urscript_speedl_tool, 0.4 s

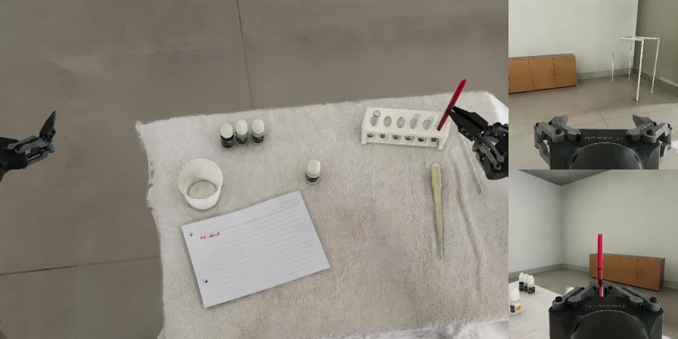R 304 849 505, -69 1 72, 72 0 69, 7. L -359 862 523, 15 27 95, 99 2 -16, 102. Camera 957, 0 90 43, 100 0 0

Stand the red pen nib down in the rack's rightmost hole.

speedl(in_tool([-0.042, 0.000, 0.000, -0.01, 0.01, 0.01]), a=5) # right
rq_move(255) # right
speedl(in_tool([0.000, 0.000, 0.000, 0.00, 0.00, 0.00]), a=5) # left
rq_move(0) # left
